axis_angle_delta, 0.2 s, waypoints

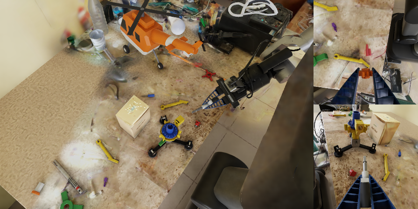R 199 -190 74, 48 72 -51, 87 -46 17, 14. L 221 372 87, 8 -50 -86, -99 -15 0, 26. Camera 156 215 733, 27 -40 -88, -82 -57 0

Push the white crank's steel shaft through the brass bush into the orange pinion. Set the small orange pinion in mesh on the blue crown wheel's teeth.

right position: 2.3 3.4 3.7; rotation: -0.13 -0.61 0.78 15.0; gripper: 0.0
left position: 0.4 -4.7 4.7; rotation: 0.03 0.00 -1.00 2.9; gripper: 0.0
